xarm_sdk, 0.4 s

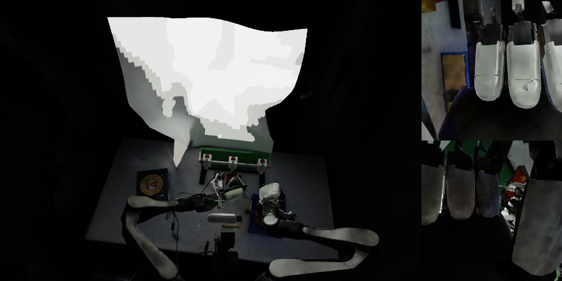R 305 -246 172, 2 13 -99, -100 9 0, 21, tips 44 96 68, 47 48 74, 26 76 7, 41 75 -7, 54 72 -21. L 470 -76 141, 70 -9 -71, -14 -99 -1, 61, tips 44 -114 70, 43 -27 74, 25 -71 7, 30 -78 -17, 50 -69 -22. Camera -93 22 1288, 56 0 -83, -2 -100 -2
right.set_servo_cartesian([305.2, -245.8, 171.7, -179.8, 7.8, -95.0])
right.set_gripper_position(190)
right.move_thumb(44.0, 96.0, 68.2)
right.move_index(46.6, 48.4, 74.3)
right.move_middle(26.1, 75.7, 6.5)
right.move_ring(40.7, 74.5, -7.5)
right.move_little(54.3, 72.2, -21.3)
left.set_servo_cartesian([470.2, -75.9, 140.8, -179.2, -44.9, -8.4])
left.set_gripper_position(549)
left.move_thumb(43.9, -113.5, 70.0)
left.move_index(43.1, -26.9, 74.3)
left.move_middle(25.4, -71.1, 6.6)
left.move_ring(30.1, -77.9, -17.5)
left.move_little(50.5, -69.0, -21.5)

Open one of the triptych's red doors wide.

right.set_servo_cartesian([312.3, -255.9, 173.8, -179.0, 7.7, -96.2])
right.set_gripper_position(242)
right.move_index(46.5, 49.0, 74.1)
left.set_servo_cartesian([443.7, -75.8, 166.0, -186.8, -38.0, -1.1])
left.set_gripper_position(605)
left.move_thumb(44.0, -113.1, 70.0)
left.move_index(43.1, -27.2, 74.2)
left.move_ring(30.0, -77.8, -17.6)
